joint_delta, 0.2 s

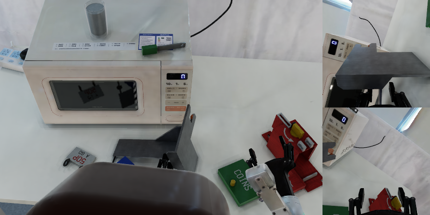R joints 1 68 -44 -123 20 6 -45, 465 -236 182, 99 15 -6, 15 -81 57, 69. L joints -15 17 68 -88 30 45 40, 478 0 63, 99 -12 -2, -6 -30 -95, 34. Camera -46 -22 939, 63 5 -78, 8 -100 0

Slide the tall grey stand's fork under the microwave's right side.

R500500500500500500500501 L487492496517495491492499
